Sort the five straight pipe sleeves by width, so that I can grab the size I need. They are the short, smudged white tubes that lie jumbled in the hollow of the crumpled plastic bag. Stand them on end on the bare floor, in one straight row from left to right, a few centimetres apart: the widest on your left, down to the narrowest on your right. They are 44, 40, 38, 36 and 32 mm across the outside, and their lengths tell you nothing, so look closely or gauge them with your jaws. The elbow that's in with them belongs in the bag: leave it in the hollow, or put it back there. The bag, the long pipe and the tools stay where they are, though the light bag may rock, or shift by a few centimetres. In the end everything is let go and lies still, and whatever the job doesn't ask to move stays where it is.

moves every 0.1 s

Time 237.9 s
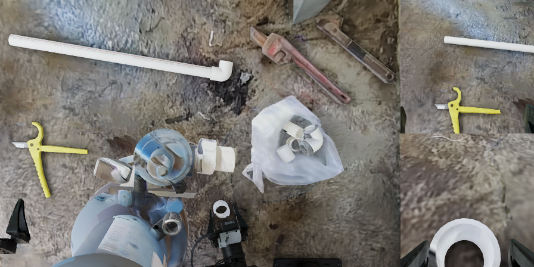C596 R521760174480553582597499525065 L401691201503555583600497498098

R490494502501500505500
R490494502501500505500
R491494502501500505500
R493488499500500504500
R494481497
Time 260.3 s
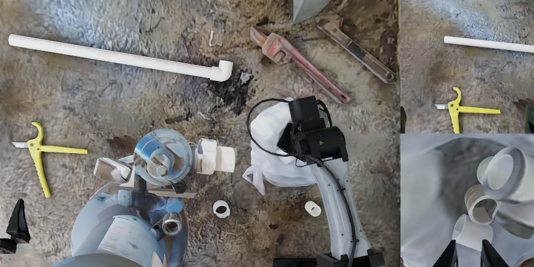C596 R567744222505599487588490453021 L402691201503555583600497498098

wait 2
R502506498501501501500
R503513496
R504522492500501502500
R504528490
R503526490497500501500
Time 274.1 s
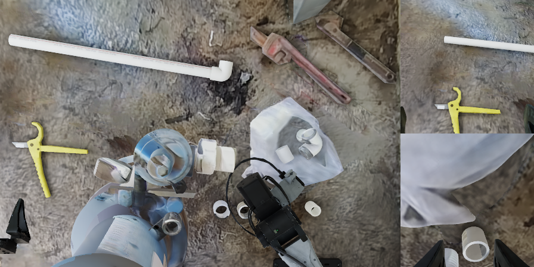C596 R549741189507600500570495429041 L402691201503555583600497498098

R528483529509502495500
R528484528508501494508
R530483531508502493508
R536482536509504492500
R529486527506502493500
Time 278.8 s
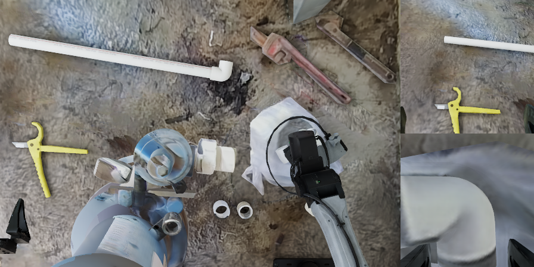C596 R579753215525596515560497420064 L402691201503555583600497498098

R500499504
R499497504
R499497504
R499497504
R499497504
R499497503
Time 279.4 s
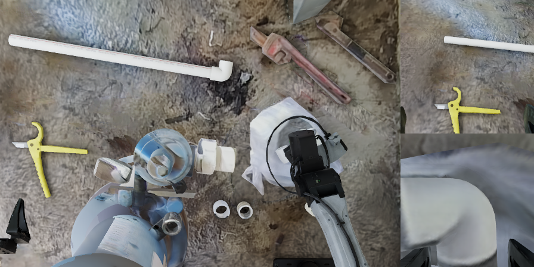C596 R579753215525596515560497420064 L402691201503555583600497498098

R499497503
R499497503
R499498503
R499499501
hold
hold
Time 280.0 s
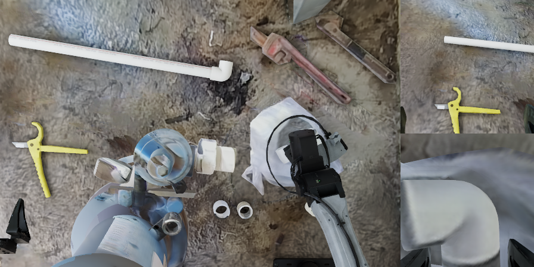C596 R579753216525596516560498420064 L402691201503555583600497498098

R499499500500499500471
R500499500500499500471
R500499500500499500486
R500499500500500500494
R500499500500500500494
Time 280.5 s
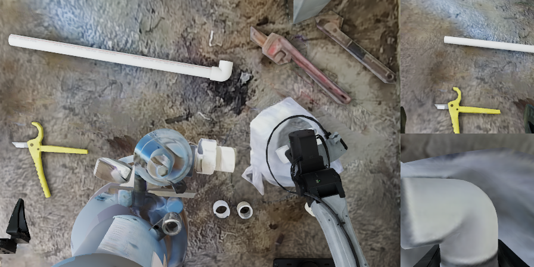C596 R579753216525596516560497420042 L402691201503555583600497498098

R500499500500500500494
R499495503500500500504
R499491506
R499483504
R500479500
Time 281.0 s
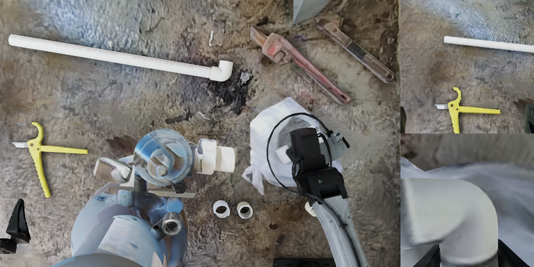C596 R579748217525596516560498420042 L402691201503555583600497498098

R500476499
R499471500
R500474499
R500478497
R500484496
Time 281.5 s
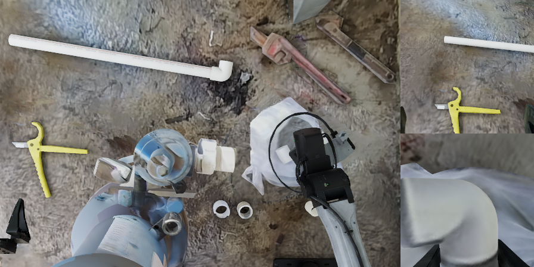C596 R579741217525596514560496420042 L402691201503555583600497498098

R500488498
R500491499
R500491499
R500491499
R500492499
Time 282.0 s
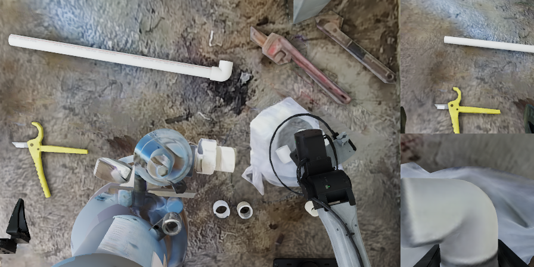C596 R579740217525596515560496420042 L402691201503555583600497498098

R500493499
R500495499
R500498499
hold
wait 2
R508492495
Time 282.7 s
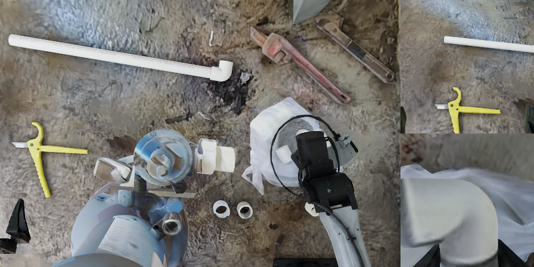C596 R579738216525596516560497420042 L402691201503555583600497498098

R516483489
R525476484
R529475481500499499500
R527481481
R528492477497498499500
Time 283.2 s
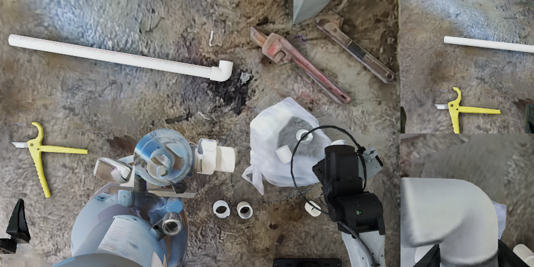C596 R590727211526595518559499419042 L402691201503555583600497498098

R530499473496498499500
R531506468494498499500
R529516467494497500500
R527524467494497500500
R525529467494496500500
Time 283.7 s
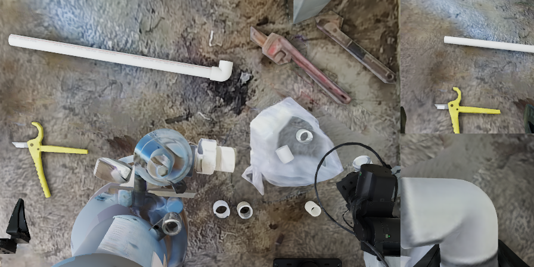C596 R604727200528594517558498418042 L402691201503555583600497498098

R521534469494496500500
R518539471494496501500
R516543472493496501500
R513547474493497501500
R509549477494497501500
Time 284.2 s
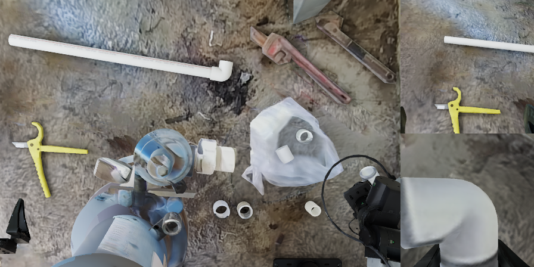C596 R613740192530594517558496419042 L402691201503555583600497498098

R506548478494497502500
R502544481494497503500
R499538485495498503500
R497534488495498503500
R497533488495499503500
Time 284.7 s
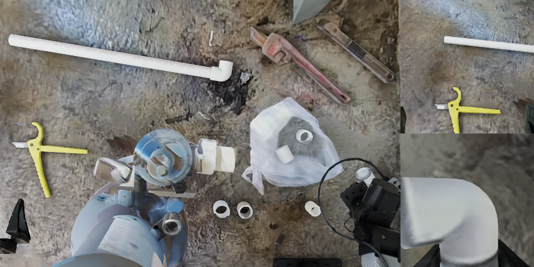C596 R616750189530594517560496420042 L402691201503555583600497498098

R496529488494499503500
R495528488494499503500
R495527489494499503500
R495527489494500503500
R495527488494500503500
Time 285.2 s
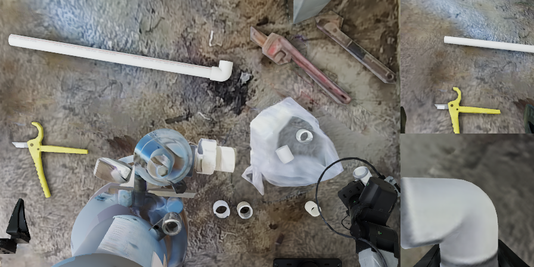C596 R616755189530594517560495420042 L402691201503555583600497498098

R495525488494500503500
R495524488494500503500
R495523488494500503500
R495521488494500503500
R495519488494500503500
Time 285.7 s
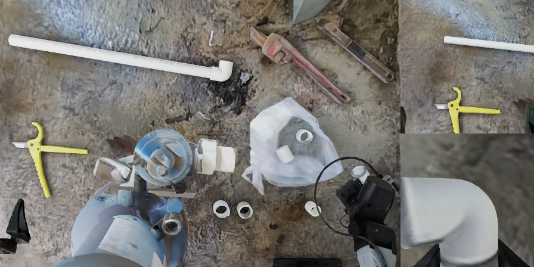C596 R616757189530594517560495420042 L402691201503555583600497498098

R495518489495500503500
R495518489495500503500
R495518488495500503500
R496514490495500503500
R498507495
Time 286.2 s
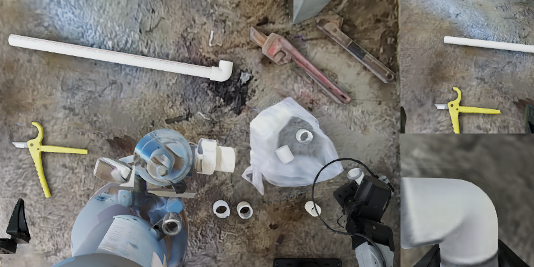C596 R615761186528595513560493420042 L402691201503555583600497498098

R499503499
hold
hold
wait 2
R500501499500500500517
R500501499500500500517
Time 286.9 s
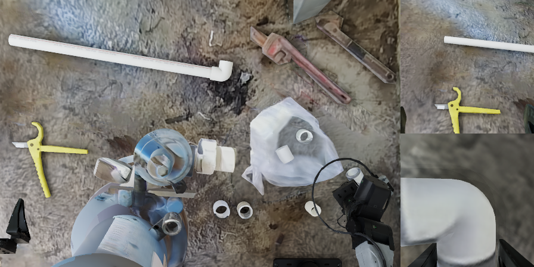C596 R615762186528595512560493420052 L402691201503555583600497498098

R500500499500500500510
hold
hold
hold
R499493500
R498486499
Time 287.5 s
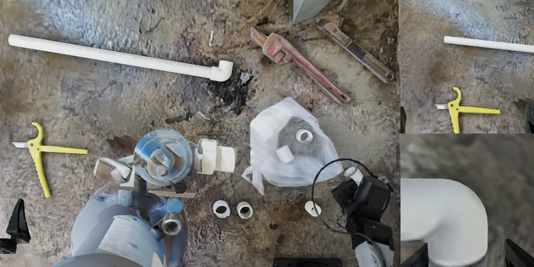C596 R614762185527596511560492421057 L402691201503555583600497498098

R496474500
R497460506504500499500
R495448518507499498500
R491442524508498498500
R483444533508497500500
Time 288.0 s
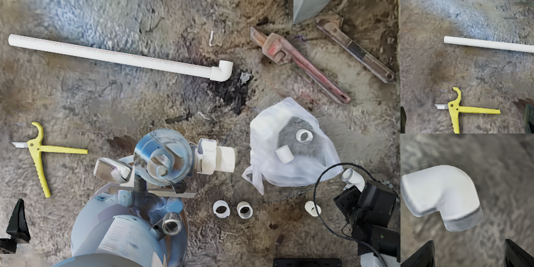C596 R611749183526596507562489423057 L402691201503555583600497498098

R477447539508497501500
R473457543507497502500
R471470541505498503500
R472478537504499504500
R472482537504499504500
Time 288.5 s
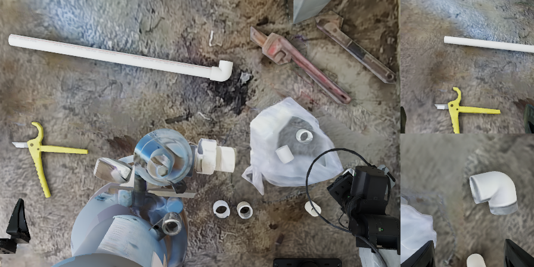C596 R601737197522597511568493427057 L402691201503555583600497498098

R470485538504499504500
R469487537504498504500
R469492536503498504500
R468495537503498504500
R469497536503498504500
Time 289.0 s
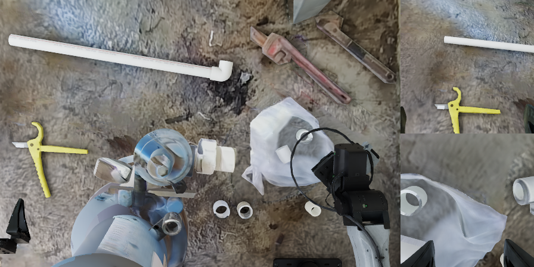C596 R589736210517598512572496431057 L402691201503555583600497498098

R470503533503498504500
R473505530503498504500
R476506527503498504500
R481502523504499504500
R485502519504499503495
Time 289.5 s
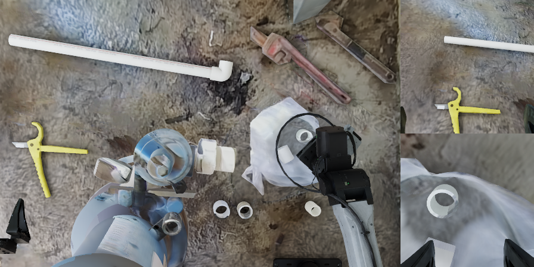C596 R582741217513599512575498433056 L402691201503555583600497498098

R487502517504500502495
R488503516503500502500
R489502514503500502500
R490501514503499502500
R490498513504499501500
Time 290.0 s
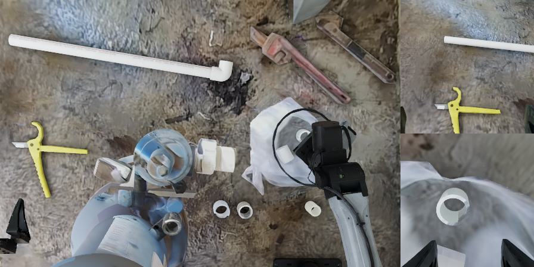C596 R580745220511599512575500434053 L402691201503555583600497498098

R491500511503499501500
R492501510
R493502508
R494501506
R494500505
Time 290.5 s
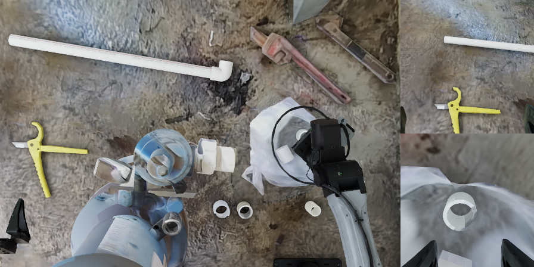C596 R579746222511598514575501434053 L402691201503555583600497498098

R494499504
R494499504
R494499504
R494499504
R495499504
R496497504
R498497504
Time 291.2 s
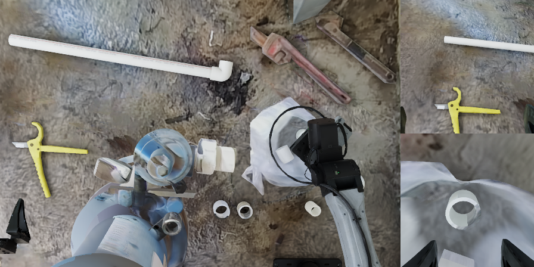C596 R578747222510599513576501435053 L402691201503555583600497498098

R499496504
R499497503
R499498502
hold
hold
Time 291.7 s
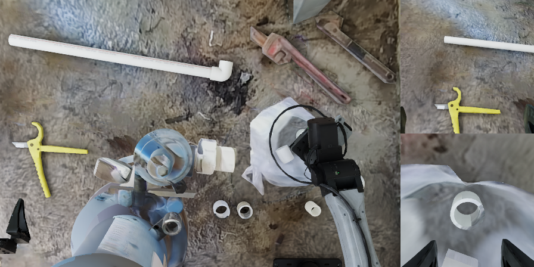C596 R578746223510598515576502435053 L402691201503555583600497498098

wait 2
R502508498
R503516496501501500500
R505525495
R506531489496501500500
R506526490496501500500
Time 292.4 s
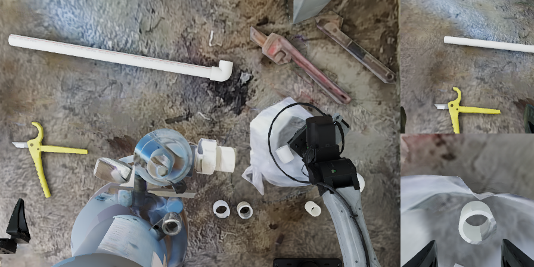C596 R577750226509598520575506435053 L402691201503555583600497498098

R506525490496500500500
R507523490496500500500
R507522490495500499500
R508519488495500499500
R508517489495500499500
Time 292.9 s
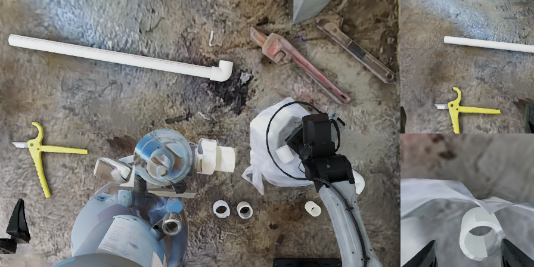C596 R577755226509598519575506435053 L402691201503555583600497498098

R508517489496500499500
R509517490496500499500
R508517492496500499500
R507517495495500500500
R507517496495500500500
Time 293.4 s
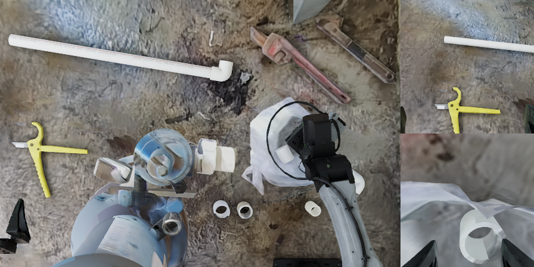C596 R578756226510598520575506434053 L402691201503555583600497498098

R507516496496500500500
R506516496496500500500
R506516496496500500500
R506516496496500500500
R506516496496500500500
R506516496496500500500
R506516496496500500500
R506516496496500500500
R504506494496500500500
R502495493496500500500
R503494492497500500507
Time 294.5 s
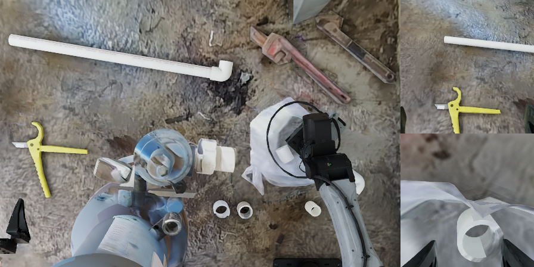C596 R578756225510598517575504434055 L402691201503555583600497498098

R504494494498500500507
R505494496
R504494497
R504494499
R504494499
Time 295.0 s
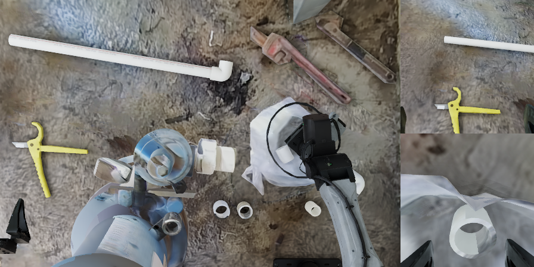C596 R578756224510598515575502434059 L402691201503555583600497498098

R504494499
R504495499
R504495500
R503495500
R501495500
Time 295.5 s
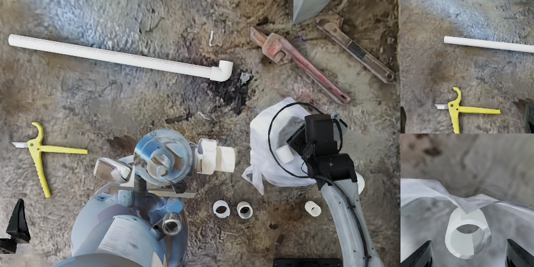C596 R579755224510598515575502434059 L402691201503555583600497498098

R500496500
R500498500
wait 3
R501505500
R501509501
R501512501
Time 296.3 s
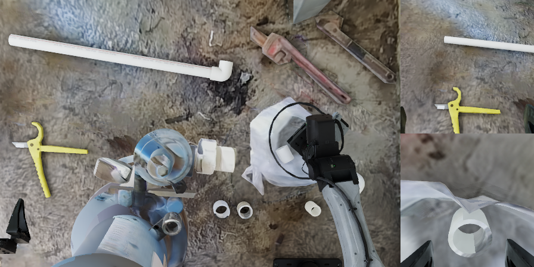C596 R579754225510598517575504434059 L402691201503555583600497498098

R501513499
R501516497
R502519495
R502522494497500500500
R502525493496500500500
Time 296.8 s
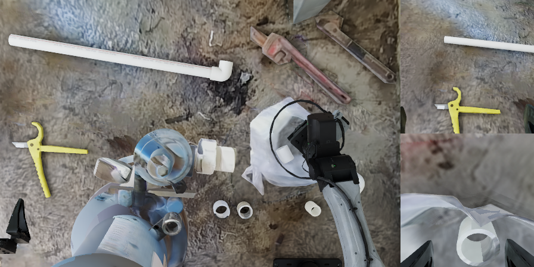C596 R579754227509597521575507434059 L402691201503555583600497498098

R502524491494500500500
R501522491494500500500
R501522491494500500500
R500522490494500500500
R501521490494500499500
R501521490494500499500
R501518492495500499500
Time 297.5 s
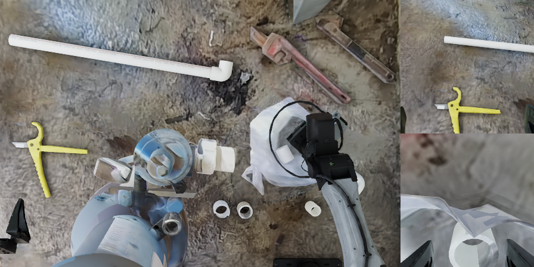C596 R579758226509598518575505434059 L402691201503555583600497498098

R500511495
R500504498
hold
hold
hold
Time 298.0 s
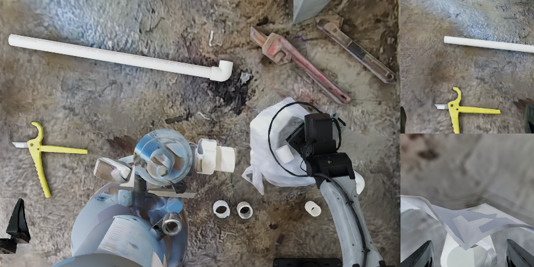C596 R580760225509598516575504434059 L402691201503555583600497498098

R500500500500500500472
R500500500500500500472
R500500500500500500486
R500500500500500500494
R500500500500500500494
R500499500500500500494
R499493503500500500504
R497486506
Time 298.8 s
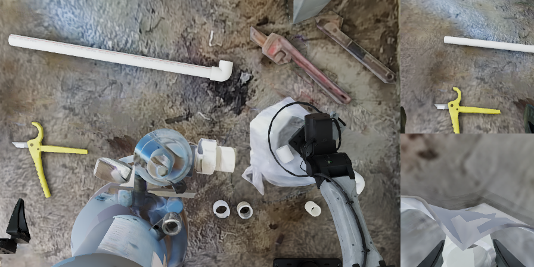C596 R580760224510598515575503434038 L402691201503555583600497498098

R495471507
R492456511
R491445514505500500500
R490440513507500500500
R492445511508501501500
